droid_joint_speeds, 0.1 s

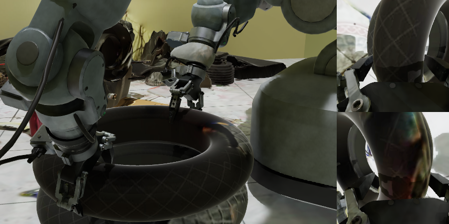R joints -32 84 -62 90 119 -3 50, 178 269 135, -2 54 -84, 4 -84 -54, 99. L joints 56 -7 49 -54 -95 10 57, 159 589 129, 24 -48 -85, 7 -86 50, 98. Camera -277 1074 475, 49 -82 -31, -86 -51 0

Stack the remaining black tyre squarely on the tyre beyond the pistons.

[0.00, 0.01, 0.00, 0.00, 0.00, 0.00, 0.02, 0.00, 0.00, -0.01, 0.00, 0.02, 0.00, 0.00, 0.01, 0.00]
